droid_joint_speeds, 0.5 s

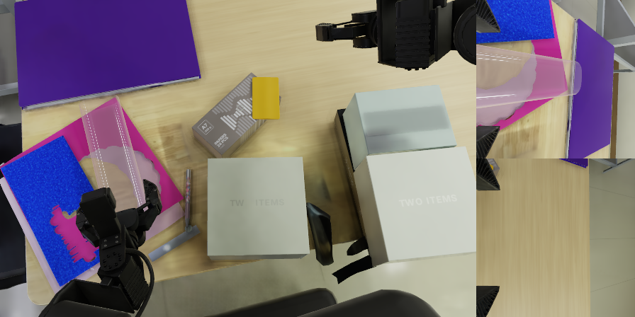R joints -76 -63 83 -101 -115 29 -46, 588 -291 236, 63 -1 -78, -2 -100 0, 108. L joints 21 19 -14 -122 28 34 33, 416 209 75, 81 9 -57, 11 -99 0, 108. Camera 154 17 880, 32 -7 -94, -21 -98 0

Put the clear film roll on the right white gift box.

[-0.01, -0.08, -0.01, -0.04, 0.07, 0.02, 0.09, 0.00, -0.02, 0.06, -0.04, 0.01, 0.07, -0.04, 0.06, 0.00]
